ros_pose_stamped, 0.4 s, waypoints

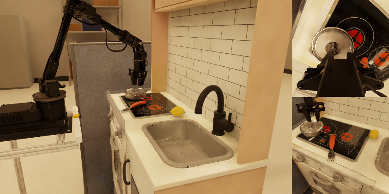R 332 143 73, -1 0 -100, 53 -85 0, 27. Camera 74 -732 287, 30 91 -29, 95 -32 0
pose: {position: {x: 0.3323, y: 0.1427, z: 0.0726}, orientation: {x: 0.962, y: 0.275, z: -0.004, w: 0.001}}
gripper: {position: 0.0271}

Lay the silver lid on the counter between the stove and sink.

pose: {position: {x: 0.3274, y: 0.1574, z: 0.0649}, orientation: {x: 0.963, y: 0.268, z: -0.004, w: -0.001}}
gripper: {position: 0.0258}
